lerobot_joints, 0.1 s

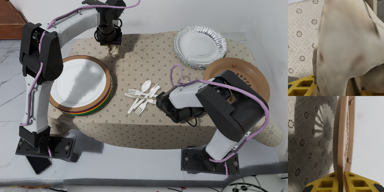R joints 45 99 37 -59 70 34, 222 -307 81, 54 -79 -29, 16 -24 96, 6. L joints -26 130 112 -59 -7 -30, 453 115 72, 25 2 -97, 8 -100 0, 32. Camera -113 -76 784, 42 4 -91, 9 -100 0
{"right_j1.pos": 45.2, "right_j2.pos": 99.3, "right_j3.pos": 36.7, "right_j4.pos": -59.4, "right_j5.pos": 70.1, "right_j6.pos": 33.5, "right_grip.pos": 6, "left_j1.pos": -25.5, "left_j2.pos": 129.7, "left_j3.pos": 111.8, "left_j4.pos": -59.3, "left_j5.pos": -7.0, "left_j6.pos": -29.5, "left_grip.pos": 34}

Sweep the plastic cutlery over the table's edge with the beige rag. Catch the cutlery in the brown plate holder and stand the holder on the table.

{"right_j1.pos": 45.2, "right_j2.pos": 99.3, "right_j3.pos": 36.7, "right_j4.pos": -59.4, "right_j5.pos": 70.1, "right_j6.pos": 33.5, "right_grip.pos": 0, "left_j1.pos": -25.6, "left_j2.pos": 130.3, "left_j3.pos": 111.4, "left_j4.pos": -59.3, "left_j5.pos": -7.0, "left_j6.pos": -29.6, "left_grip.pos": 0}
